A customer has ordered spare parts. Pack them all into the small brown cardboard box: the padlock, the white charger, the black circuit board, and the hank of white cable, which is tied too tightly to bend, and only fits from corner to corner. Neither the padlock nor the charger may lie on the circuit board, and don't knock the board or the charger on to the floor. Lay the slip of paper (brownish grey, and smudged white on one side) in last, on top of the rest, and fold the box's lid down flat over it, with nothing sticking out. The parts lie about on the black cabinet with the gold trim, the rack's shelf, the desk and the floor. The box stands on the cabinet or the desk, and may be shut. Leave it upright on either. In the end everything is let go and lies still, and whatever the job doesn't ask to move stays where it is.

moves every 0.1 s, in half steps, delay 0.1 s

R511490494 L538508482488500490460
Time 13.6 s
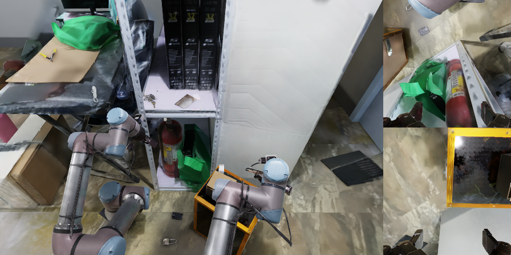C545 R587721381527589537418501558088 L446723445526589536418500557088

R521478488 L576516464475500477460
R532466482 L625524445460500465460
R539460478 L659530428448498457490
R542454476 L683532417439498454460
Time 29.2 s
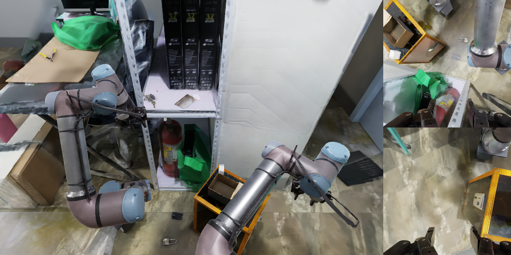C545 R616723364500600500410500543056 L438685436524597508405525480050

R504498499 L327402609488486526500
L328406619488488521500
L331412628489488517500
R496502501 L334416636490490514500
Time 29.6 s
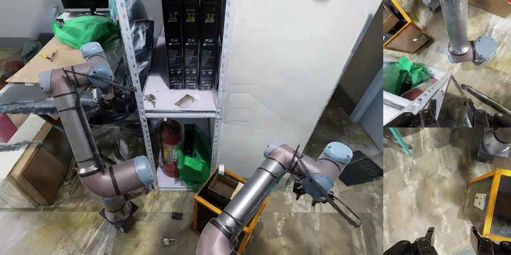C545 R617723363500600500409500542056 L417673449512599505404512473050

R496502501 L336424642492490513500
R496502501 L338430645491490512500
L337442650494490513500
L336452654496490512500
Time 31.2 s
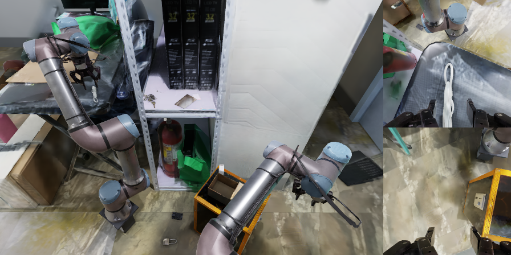C545 R617723364500600500410500543056 L373668490500600500407500464050

hold
hold
L503520503500502500486
L507540508500506500486
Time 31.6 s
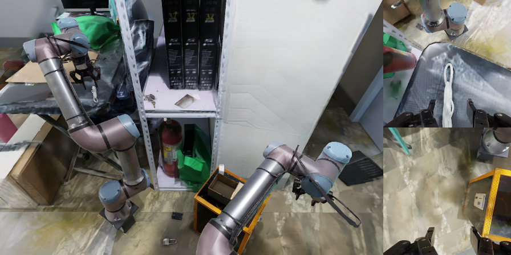C545 R617723364500600500410500543056 L373668490500600500407500464050

L507556508500506500486
L507564508
L504560505500504500494
L503552503
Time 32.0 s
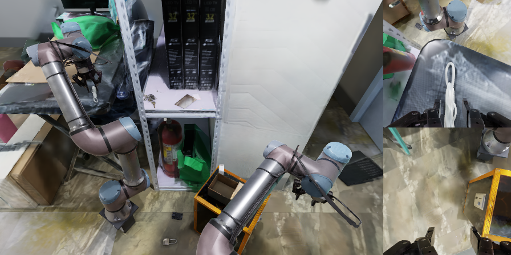C545 R617723364500600500410500543056 L373675491500600500406500466036

L503540501
L503530501
L501520502
L500512500
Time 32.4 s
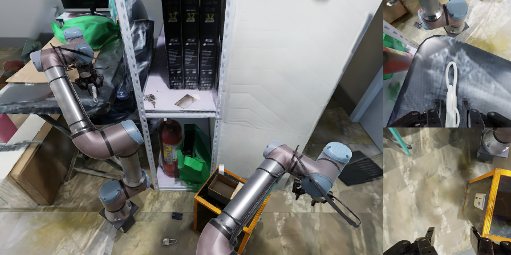C545 R617723364500600500410500543056 L374679491500600500406500466036

L500508500500500500464
L502504499500500500464
L500502500500500500464
hold
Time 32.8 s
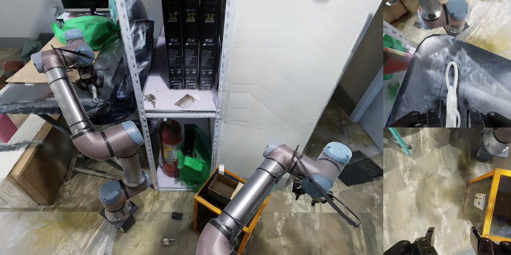C545 R617723364500600500410500543056 L374680491500600500406500466031

L500500500500500500473
L500500500500500500481
L500500500500500500481
L500500500500500500481
L500482500
L500466500
L516440486
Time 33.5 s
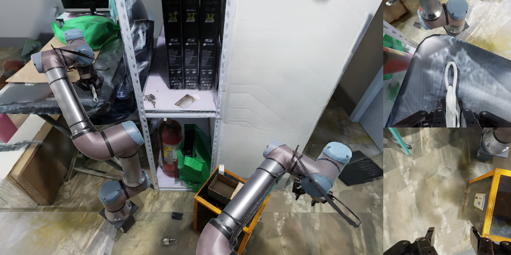C545 R617723364500600500410500543056 L374680491500600500406500466019

L532424470501498502490
L569432433502496506490
L600446400503494509490
L624470373504494511490
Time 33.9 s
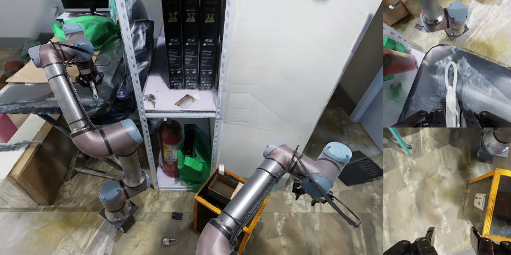C545 R617723364500600500410500543056 L378672487499600500406499465019

L641490354507494513490
L646512344507494513490
L649526340508494512490
L651538340510494509490
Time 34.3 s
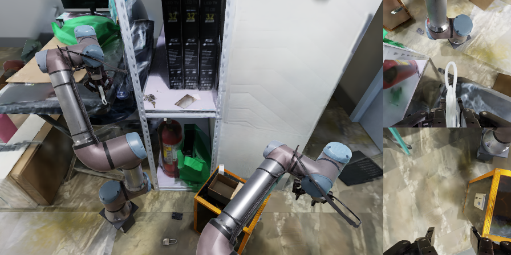C545 R617723364500600500410500543056 L394670471494600502407495463019

L651546340511496507490
L653554345511498500490
L657560350511500496490
L664566365508502493490
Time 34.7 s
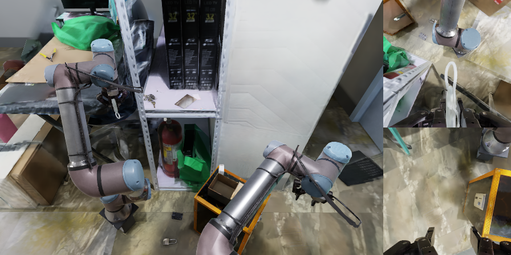C545 R617723364500600500410500543056 L415676450491599507408494461019

L671572377506506492490
L681576395503508490490
L688578407501508491490
L696580417498508494490
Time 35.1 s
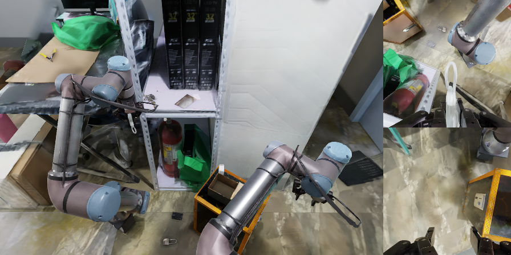C545 R617723364500600500410500543056 L433683438494599509407498463019

L701582426497508497490
L704582429497508499490
L705584433500508500490
L703584433501506502490
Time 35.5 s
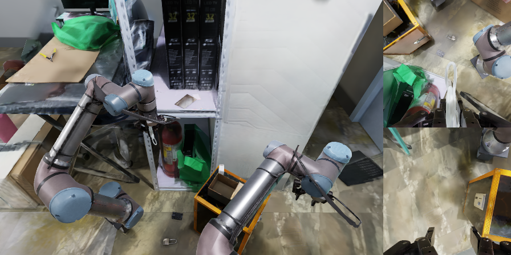C545 R617723364500600500410500543056 L457693429497600509406500466019

L703586433503506503490
L703588433504506505490
L702590434506504504490
L701592432508504504490
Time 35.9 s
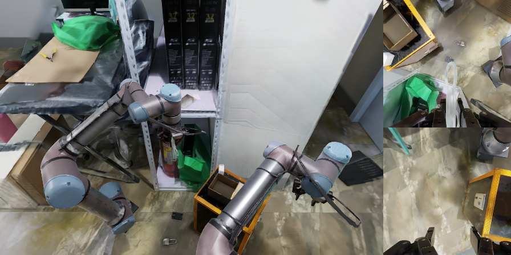C545 R617723364500600500410500543056 L485704421495599510405499469019

L699592433508504504490
L696594432510502503490
L695598432510502503490
L690606432509502501490
